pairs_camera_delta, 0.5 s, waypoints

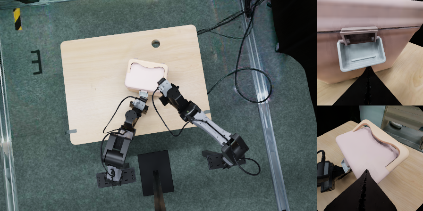R 6 -92 1314, -56 -51 66, 73 -67 10, 0. L -73 -55 1420, 42 -82 38, 90 44 -4, 0. Camera 1456, 3 -12 -99

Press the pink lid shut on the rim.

R: position x=+2 y=+4 z=+4 rotation rx=-1.0 ry=+1.0 rz=-0.3
